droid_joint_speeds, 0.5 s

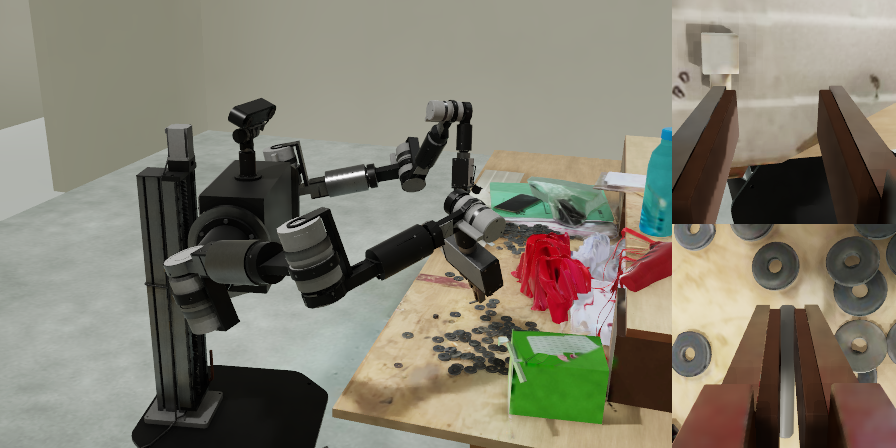R joints 19 55 0 -71 114 79 2, 665 -310 78, 21 44 -87, 62 -75 -23, 4. L joints -12 85 128 65 95 129 -57, 631 197 83, 1 -26 -97, -14 -96 25, 24. Torso joints 318. Base. Head -18 22. Camera 570 -1861 802, -13 93 -34, 99 14 0

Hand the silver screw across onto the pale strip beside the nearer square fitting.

[-0.08, 0.07, 0.20, 0.21, 0.38, -0.02, 0.25, 1.00, 0.09, 0.01, -0.36, 0.12, -0.03, -0.39, -0.33, 0.69, 0.000, 0.000, 0.000, 0.000, 0.00, 0.00]
